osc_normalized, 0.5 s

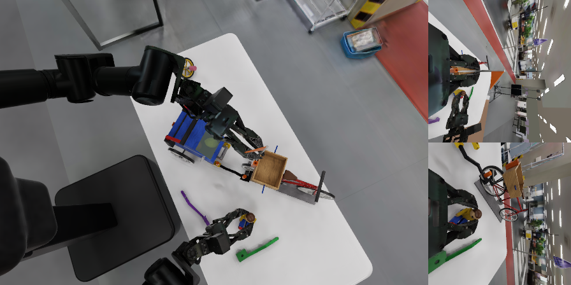R 529 -291 75, 89 -3 -45, -5 -100 -3, 35. L 606 -117 324, 45 -82 -34, -88 -48 0, 6. Camera 449 -166 899, 10 22 -97, 91 -42 0

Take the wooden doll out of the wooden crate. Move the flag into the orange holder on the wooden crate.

[0.003, 0.004, 0.000, 0.000, 0.000, 0.000, 1.00, 0.039, -0.055, -0.068, -0.003, 0.005, -0.028, 1.00]
